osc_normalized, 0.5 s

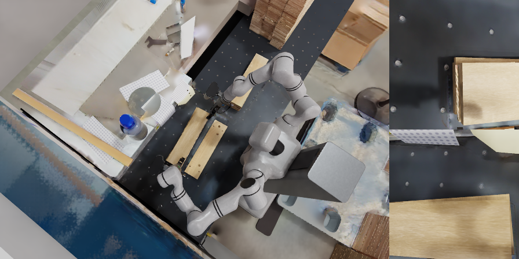R 357 -47 119, 21 28 -94, 15 -95 -25, 62. L 327 298 120, 6 -22 -97, 8 -97 23, 62. Camera 210 329 1306, 14 -20 -97, -82 -57 0

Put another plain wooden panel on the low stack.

[0.111, 0.008, 0.013, 0.013, -0.061, 0.006, -1.00, 0.110, 0.007, 0.018, 0.000, 0.000, 0.000, -1.00]
